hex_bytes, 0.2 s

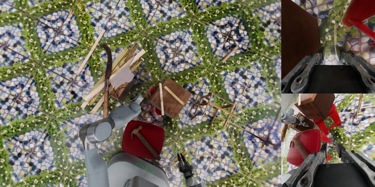R 299 968 -395, -17 72 67, 92 37 -16, 28. L -37 1178 32, 0 95 30, 81 18 -56, 34. Camera 1317, 1 100 6, 100 -1 0

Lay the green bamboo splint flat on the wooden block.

73C8F073976E8998DBBC17C48A692F70180A771AD5
